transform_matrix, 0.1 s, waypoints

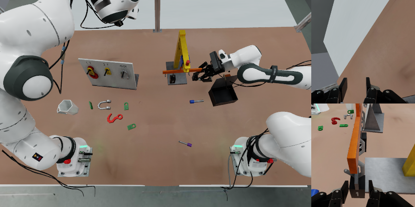R 446 -241 116, -6 79 -61, 100 8 0, 41. L 704 284 347, 51 50 -70, -51 -49 -71, 38. Camera -53 19 935, 36 1 -93, -1 -100 -1
right matrix: -0.047 0.997 -0.061 0.446 0.609 0.077 0.789 -0.241 0.792 0.000 -0.611 0.116; gripper: 0.041
left matrix: 0.698 -0.506 0.506 0.704 -0.716 -0.487 0.501 0.284 -0.007 -0.712 -0.702 0.347; gripper: 0.038

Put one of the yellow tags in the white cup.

right matrix: -0.040 0.997 -0.069 0.448 0.615 0.079 0.785 -0.272 0.788 -0.011 -0.616 0.139
left matrix: 0.691 -0.508 0.514 0.705 -0.723 -0.483 0.494 0.283 -0.002 -0.713 -0.701 0.347; gripper: 0.037
